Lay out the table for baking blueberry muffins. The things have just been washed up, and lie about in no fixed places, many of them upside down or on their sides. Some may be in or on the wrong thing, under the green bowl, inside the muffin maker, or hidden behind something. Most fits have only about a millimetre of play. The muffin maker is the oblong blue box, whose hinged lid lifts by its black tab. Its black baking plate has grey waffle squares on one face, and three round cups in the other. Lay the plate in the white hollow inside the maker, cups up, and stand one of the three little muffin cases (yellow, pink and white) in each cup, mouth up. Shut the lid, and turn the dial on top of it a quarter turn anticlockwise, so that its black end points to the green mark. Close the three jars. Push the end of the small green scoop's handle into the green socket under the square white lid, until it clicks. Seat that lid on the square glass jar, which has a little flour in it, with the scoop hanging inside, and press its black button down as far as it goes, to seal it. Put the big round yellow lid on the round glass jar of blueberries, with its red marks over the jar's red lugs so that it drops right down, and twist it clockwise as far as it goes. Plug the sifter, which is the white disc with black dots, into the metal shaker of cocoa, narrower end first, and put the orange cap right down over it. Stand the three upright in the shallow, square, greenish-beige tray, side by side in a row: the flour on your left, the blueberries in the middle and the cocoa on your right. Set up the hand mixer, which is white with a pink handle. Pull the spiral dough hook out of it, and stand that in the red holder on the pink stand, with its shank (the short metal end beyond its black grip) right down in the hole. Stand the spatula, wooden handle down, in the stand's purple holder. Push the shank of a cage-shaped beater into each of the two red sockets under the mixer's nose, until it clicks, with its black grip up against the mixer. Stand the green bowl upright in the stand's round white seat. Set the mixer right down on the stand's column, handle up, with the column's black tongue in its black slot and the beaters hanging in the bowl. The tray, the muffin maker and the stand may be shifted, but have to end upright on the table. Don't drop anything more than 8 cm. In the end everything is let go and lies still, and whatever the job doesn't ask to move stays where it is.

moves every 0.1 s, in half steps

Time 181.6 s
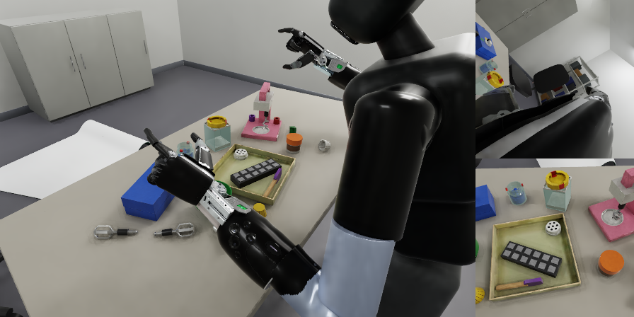C534 R536549486409489460490413548098e628586467 L467562371455455577434459437093e536596304

L501506502490500507460
L501512504479500512460
L501526509458500523469
L502536513441500535485
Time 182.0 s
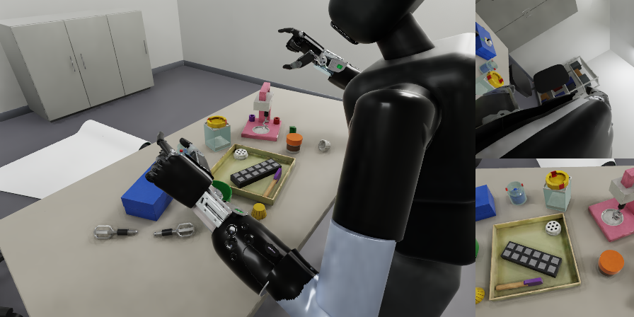C534 R536549486409489460490413548098e628586467 L467566373460468586442436449041e533593300

L502542513435498539495
L502544513433498541500
L502544513432500539500
L502544513430500540500
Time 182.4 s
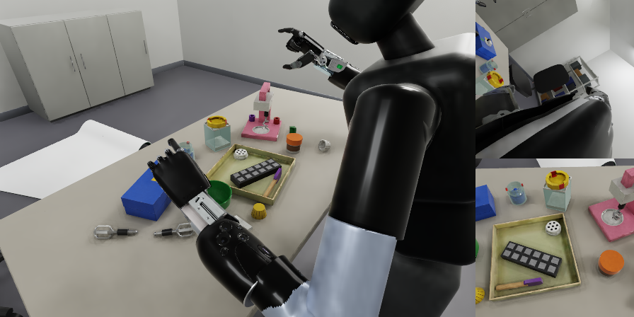C534 R536549486409489460490413548098e628586467 L468575376465502593467406490037e526585293

L502544513430498540500
L503544515430498540500
L504540516432500542500
L504538516432502542500
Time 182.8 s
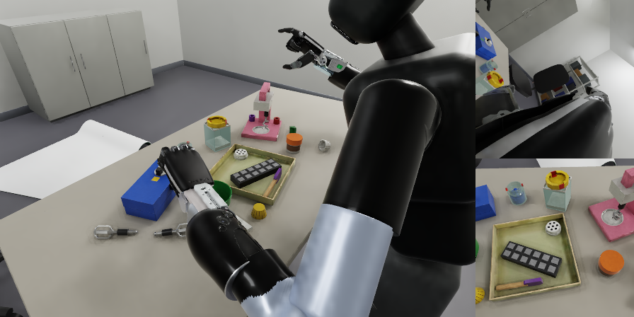C534 R536549486409489460490413548098e628586467 L468585379457538582497409540037e519575289

L504538516433500541500
L504538516434500542500
L506538518433502541500
L506536518432500542500
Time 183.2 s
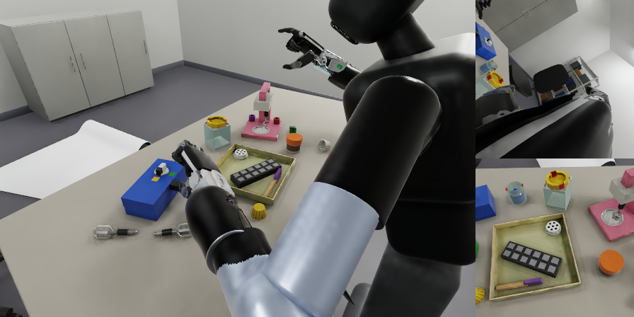C534 R536549486409489460490413548098e628586467 L469594381441558556520444580037e509567291

L504534519433500543500
L504536519434502542500
L496534518446502534500
L491532519457500526500
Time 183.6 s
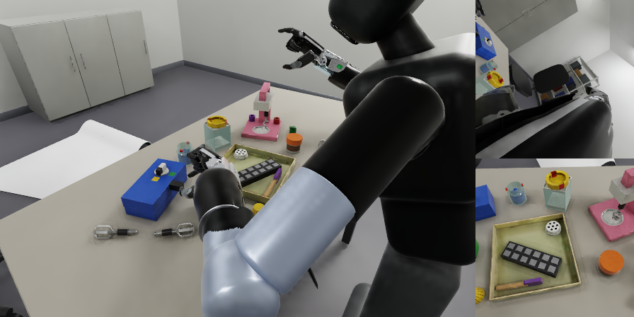C534 R536549486409489460490413548098e628586467 L469602385424559529530492595037e501566298

L488522514476500515500
L487514509492500506500
L491506504
hold
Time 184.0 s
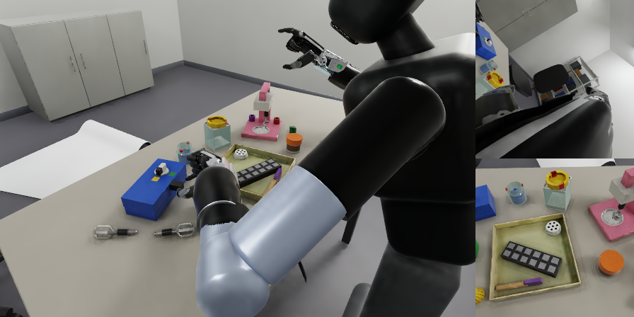C534 R536549486409489460490413548098e628586467 L467604386422557524529500596037e499568302

hold
hold
L496504501
L492506503
L486510508
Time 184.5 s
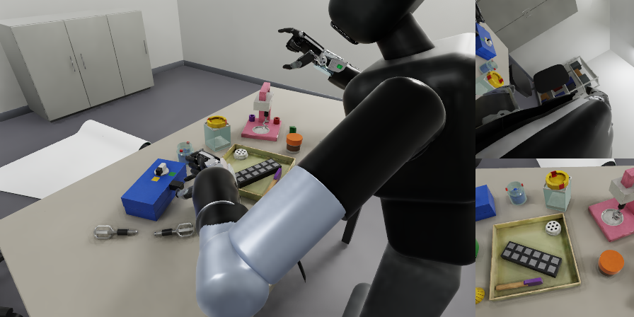C534 R536549486409489460490413548098e628586467 L466605387421557524529500596037e499568303

L478514511
L481512508
L489506505
L495502504503500500480
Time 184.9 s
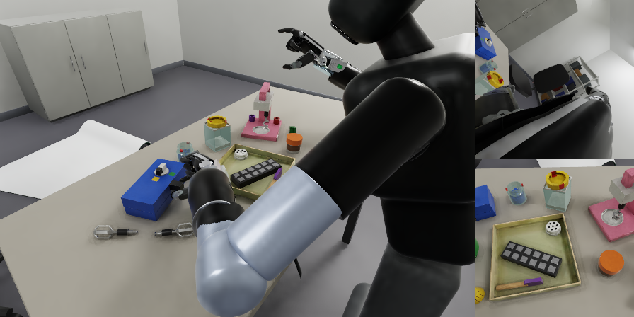C534 R536549486409489460490413548098e628586467 L463607388421557524529500596031e499569305

L498500501503500500480
L500500500500500500494
hold
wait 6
L500492500
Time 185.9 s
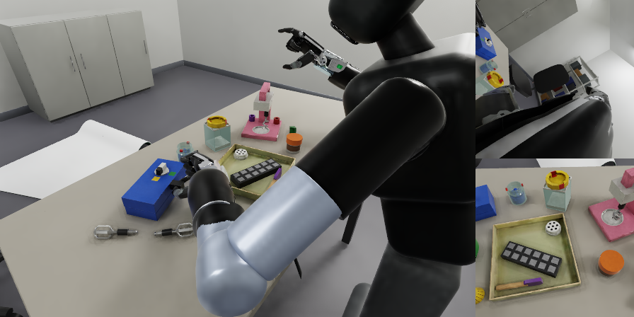C534 R536549486409489460490413548098e628586467 L463607388422557524530500596018e499569305

L498484501
L492468503
L486452505
L476444508
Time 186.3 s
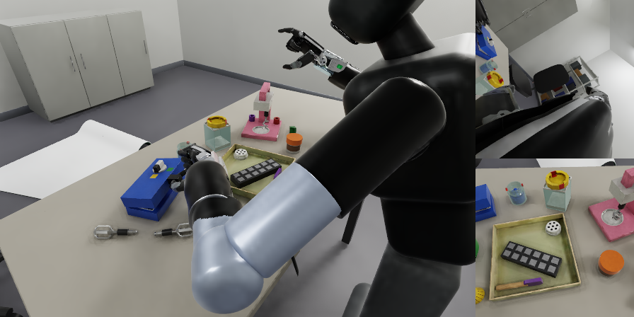C534 R536549486409489460490413548098e628586467 L462601388422558524530500595019e498567305

L470444509
L465448513
L461452514
L456456514
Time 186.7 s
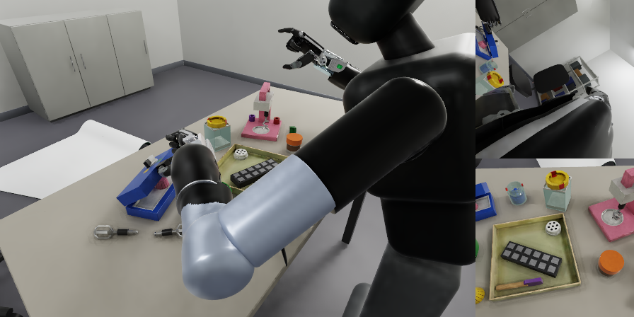C534 R536549486409489460490413548098e628586467 L455592391422558524530500595019e495564307

L453460514502500499500
L453468514499500488500
L454474515497498482500
L454480515494498477500
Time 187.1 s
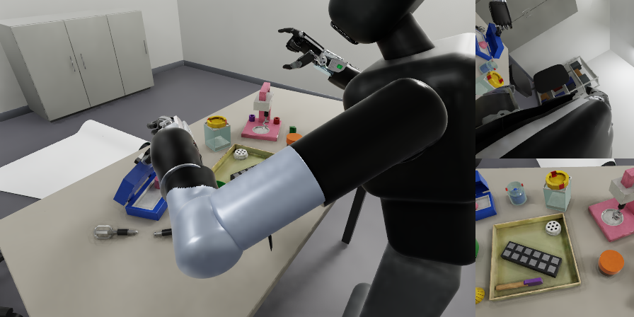C534 R536549486409489460490413548098e628586467 L446587393429567522530500595019e492562313

L457486516493500473500
L454490515496500481500
L451494518498500487500
L451500518496498488500
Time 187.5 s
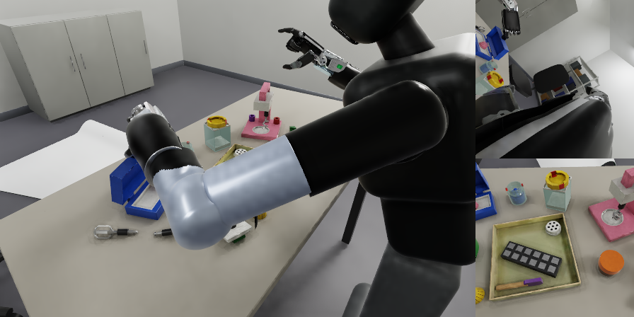C534 R536549486409489460490413548098e628586467 L436585396439577519530500595019e488560323

L453504517496498488500
L462508515496500481500
L468510513494500475500
L474512511494500477500
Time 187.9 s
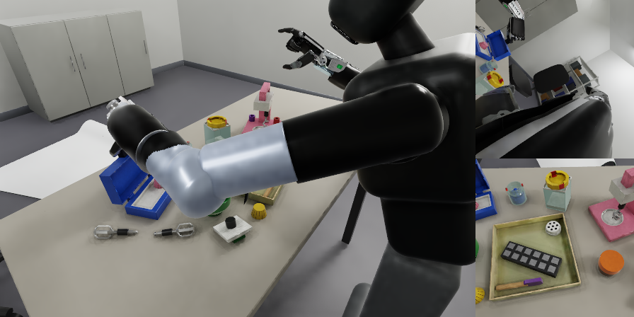C534 R536549486409489460490413548098e628586467 L428587399451586516530500595019e486556334

L478512511493500480500e494466553
L487510509497500485500e495468541
L492508506497500492500
L498506504
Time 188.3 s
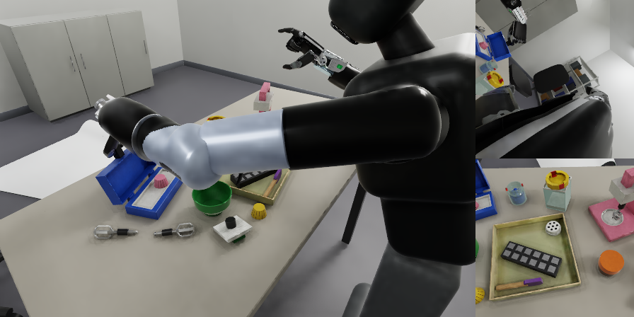C534 R536549486409489460490413548098e628586467 L425588400458590513529500596019e485552341

L501504504
L502502503
L502502503
L502502503
L502502503
L501502502
hold
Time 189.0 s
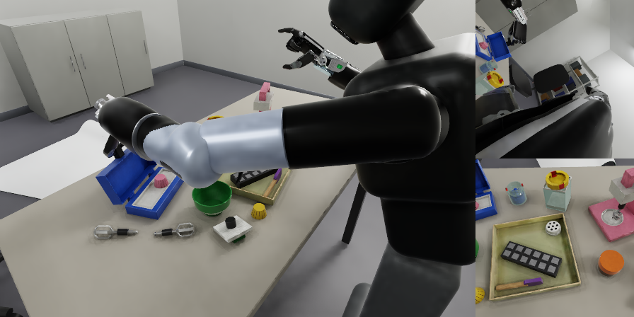C534 R536549486409489460490413548098e628586467 L425588400459590513529500596019e485552342

L501502502500500497525
L501502502500500497525
L500500500501500502512
hold
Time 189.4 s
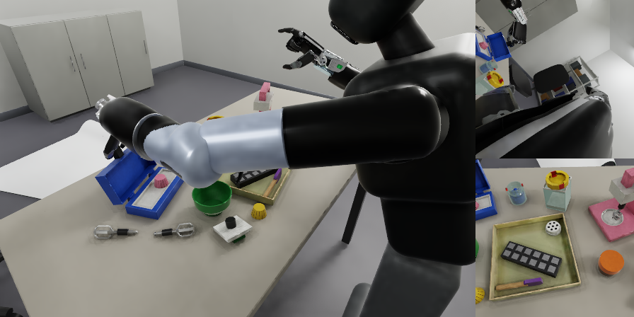C534 R536549486409489460490413548098e628586467 L426588400459590513530500595035e485552342

hold
hold
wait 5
L504492499
L506482498
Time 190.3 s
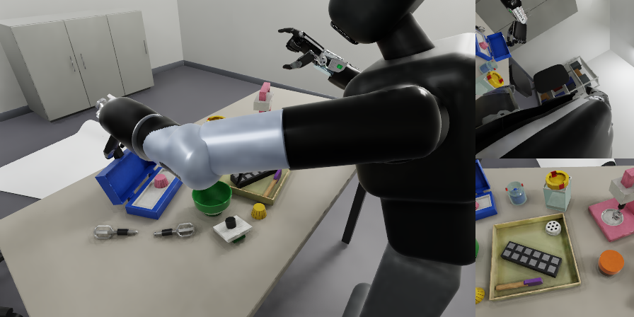C534 R536549486409489460490413548098e628586467 L426587400459590513530500596035e485552340

L515468497
L523458494499500498500
L540486494497494485523e496490471
L552516497496486474523e500498476
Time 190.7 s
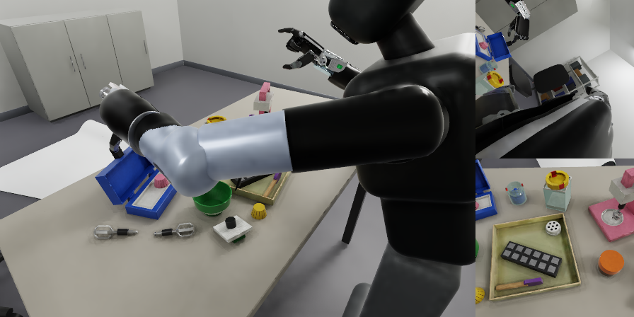C534 R536549486409489460490413548098e628586467 L431582399463592512527498596045e485550336

L566560497492478461513
L579588500492474451500
L570594501491478457500
L553582501494482467500
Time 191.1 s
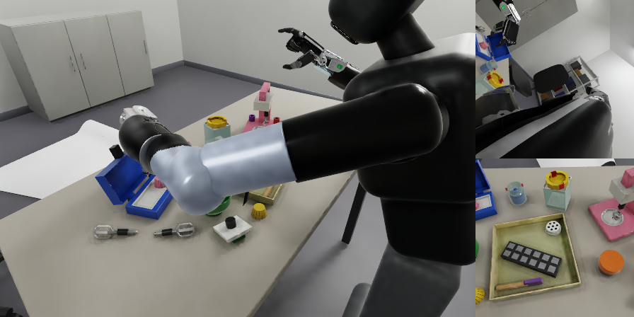C534 R536549486409489460490413548098e628586467 L447599399494600502508499600055e486558335

L528556502497490482500e504512505
L510534500498496494500e499496506
L498510501
hold
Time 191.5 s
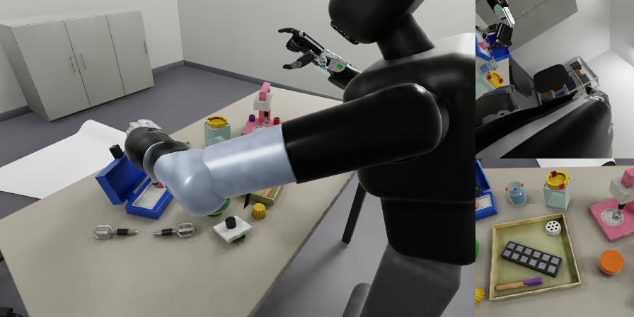C534 R536549486409489460490413548098e628586467 L449606399500600500504500600055e487559335

hold
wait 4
L500504500
L500510497
L499520496
